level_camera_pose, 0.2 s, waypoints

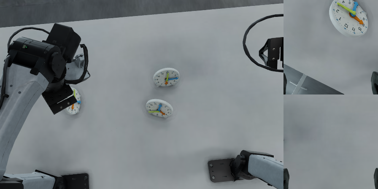R 342 499 257, -5 88 47, 99 0 10, 98. L -257 613 196, -37 92 8, 52 28 -81, 98. Camera 802, 0 96 28, 100 0 0
R586625314495588547599500510098 L436653299463592508552528419098

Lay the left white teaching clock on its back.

L438658299452588505533523408098
